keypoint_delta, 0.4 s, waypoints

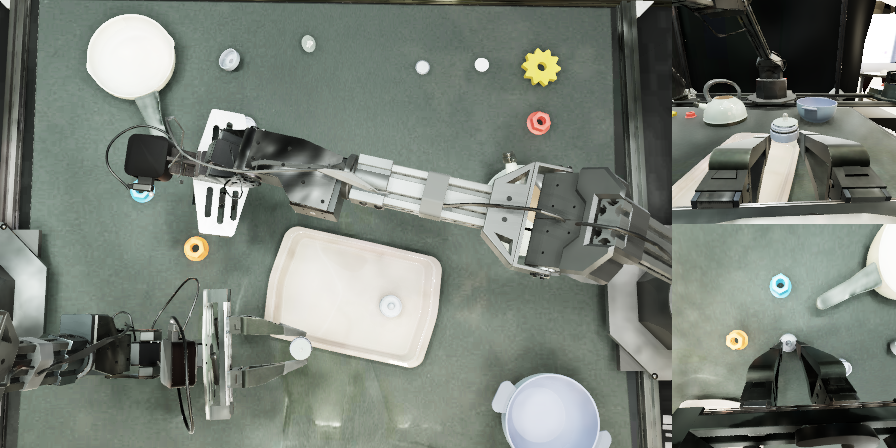R -148 834 145, -40 92 4, 9 0 100, 16. L -24 761 -62, 100 -8 0, 0 0 -100, 24. Camera 856, 3 99 11, 100 -3 0

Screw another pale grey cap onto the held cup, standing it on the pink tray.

R500502499502500517499500484 L500500500500500509500500491
